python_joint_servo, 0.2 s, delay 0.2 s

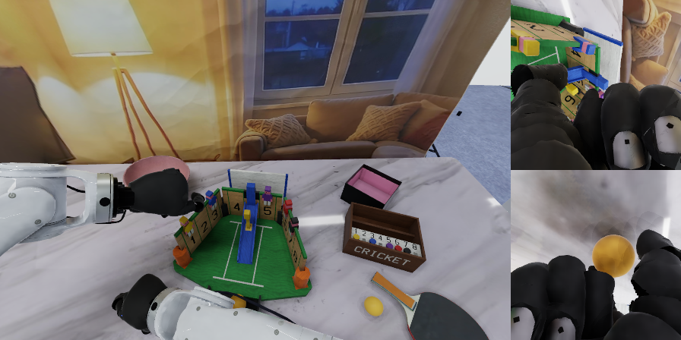R joints -60 -90 9 -68 -69 1 9, 330 254 24, 2 25 -97, -75 -63 -18, 55, tips -69 -99 192, -58 -168 207, -50 -116 104, -25 -109 113, -14 -106 107. L joints 54 -28 -40 -104 91 -33 15, 481 152 223, 42 -12 -90, 37 -89 28, 30, tips -22 119 208, -9 146 209, -23 116 122, -2 109 119, 11 106 111. Camera 164 -9 619, 72 1 -69, 0 -100 -2
right.servo_j([-1.039, -1.577, 0.163, -1.195, -1.201, 0.021, 0.162])
right.gripper.move(0.055)
right.move_thumb(-0.069, -0.099, 0.192)
right.move_index(-0.058, -0.168, 0.207)
right.move_middle(-0.050, -0.116, 0.104)
right.move_ring(-0.025, -0.109, 0.113)
right.move_little(-0.014, -0.106, 0.107)
left.servo_j([0.938, -0.492, -0.700, -1.822, 1.583, -0.585, 0.262])
left.gripper.move(0.030)
left.move_thumb(-0.022, 0.119, 0.208)
left.move_index(-0.009, 0.146, 0.209)
left.move_middle(-0.023, 0.116, 0.122)
left.move_ring(-0.002, 0.109, 0.119)
left.move_little(0.011, 0.106, 0.111)

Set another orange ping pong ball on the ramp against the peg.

right.servo_j([-1.041, -1.581, 0.161, -1.183, -1.202, 0.020, 0.157])
right.gripper.move(0.054)
right.move_thumb(-0.068, -0.099, 0.192)
left.gripper.move(0.032)
left.move_index(-0.009, 0.145, 0.208)
